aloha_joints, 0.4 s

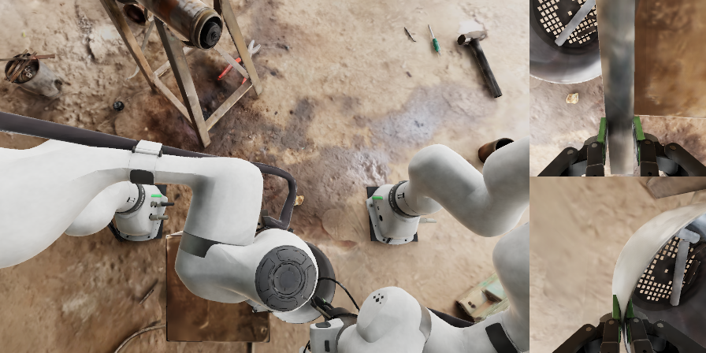R joints 133 -11 5 -147 -6 137 3, -312 -167 179, 5 8 -100, 63 77 9, 9. L joints -64 -10 -40 -121 -4 109 73, -130 1 307, 5 7 -100, -12 99 6, 32. Camera -94 -1 917, 20 1 -98, 1 -100 -1
[-1.109, -0.171, -0.705, -2.110, -0.077, 1.898, 1.276, 0.35, 2.322, -0.197, 0.083, -2.568, -0.111, 2.385, 0.057, 0.09]

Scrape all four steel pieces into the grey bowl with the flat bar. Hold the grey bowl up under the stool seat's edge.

[-1.139, -0.420, -0.622, -2.257, -0.217, 1.871, 1.402, 0.00, 2.321, -0.206, 0.082, -2.574, -0.112, 2.384, 0.056, 0.00]
